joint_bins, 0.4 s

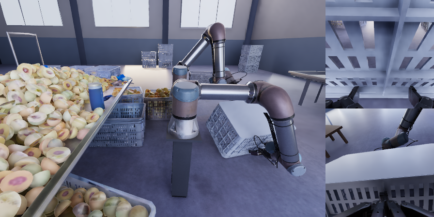R joints -87 -51 131 -196 -129 -112, -518 -293 373, -37 61 -70, 92 35 -18, 1. L joints 272 0 65 -125 -32 56, -595 -72 42, 29 -83 -47, -94 -33 0, 87. Camera 62 991 804, 5 -92 -38, -100 -6 1

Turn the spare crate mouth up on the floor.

111 124 125 118 133 107 1 121 128 120 165 134 99 255
